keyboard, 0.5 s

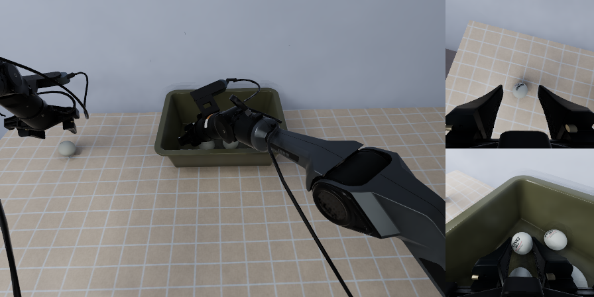R -82 487 532, -44 66 61, 81 -1 59, 39. L -411 441 492, -12 90 42, 97 1 26, 65. Camera 519, -2 72 69, 100 2 0

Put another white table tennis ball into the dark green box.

R> f1 x4 L> a1
